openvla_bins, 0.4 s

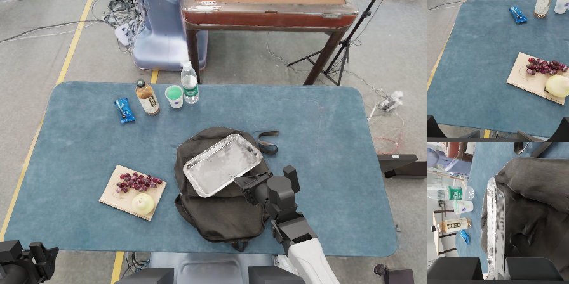R 74 123 727, -34 -44 83, 36 76 55, 2. L -426 281 575, -11 -40 91, 99 -4 10, 50. Camera 878, 0 -38 -92

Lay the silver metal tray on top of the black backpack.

138 150 148 120 133 126 0 128 128 128 128 128 128 172
